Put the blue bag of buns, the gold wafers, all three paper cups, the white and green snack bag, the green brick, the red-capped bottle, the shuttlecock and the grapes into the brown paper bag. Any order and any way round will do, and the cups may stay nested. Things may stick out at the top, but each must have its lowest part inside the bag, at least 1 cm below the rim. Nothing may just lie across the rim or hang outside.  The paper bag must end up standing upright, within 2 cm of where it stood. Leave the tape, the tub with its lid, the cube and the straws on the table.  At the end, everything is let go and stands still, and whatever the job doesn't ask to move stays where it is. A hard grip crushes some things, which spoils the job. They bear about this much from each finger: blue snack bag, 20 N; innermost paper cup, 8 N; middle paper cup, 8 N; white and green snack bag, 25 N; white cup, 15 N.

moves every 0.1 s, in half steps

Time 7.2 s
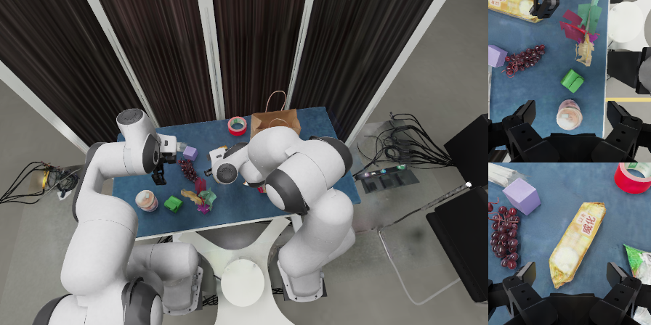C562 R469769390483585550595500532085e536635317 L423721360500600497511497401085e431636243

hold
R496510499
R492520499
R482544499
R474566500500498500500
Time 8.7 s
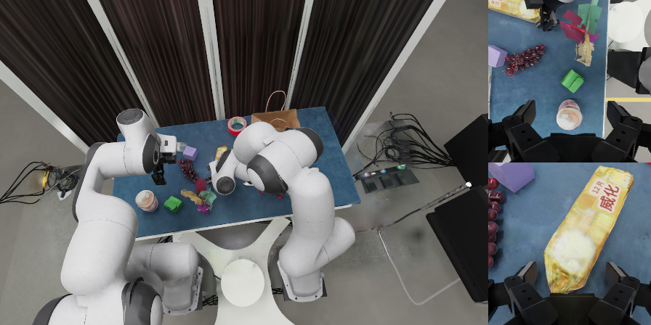C562 R466792392483583553595499532076e526647333 L423721360500600497511497401085e431636243

R533496499515510506488
R539494493519510507500
R540494489525510508491
R542490488527510508491
R536488487520508505492
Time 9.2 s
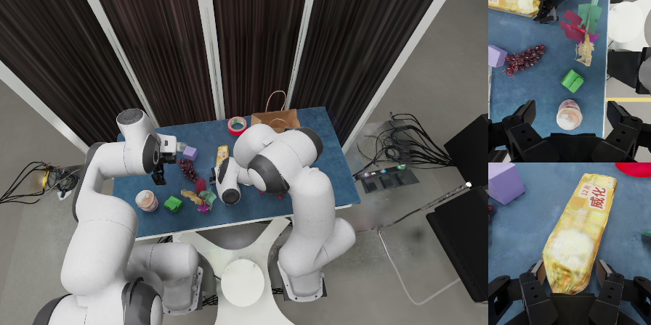C562 R470793394482574565596500527061e526647333 L423721360500600497511497401085e431636243

R536486489520508505500
R536482491523508505500
R533482493520506503500
R532484488522506503500
R530484488526504504500
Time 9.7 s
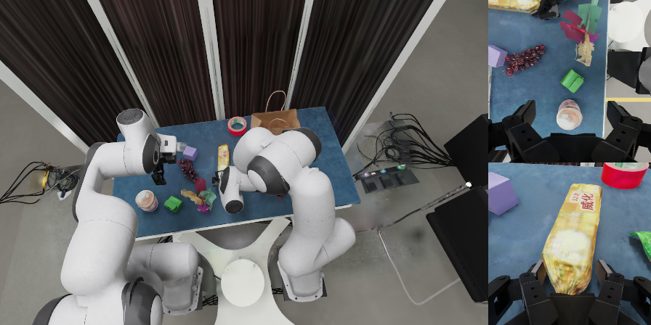C562 R473792395482563575597501523061e525647333 L423721360500600497511497401085e431636243

R528486488528504504500
R526490486528504504500
R523496483522502503500
R522500485518502503500
R520502487512502500500
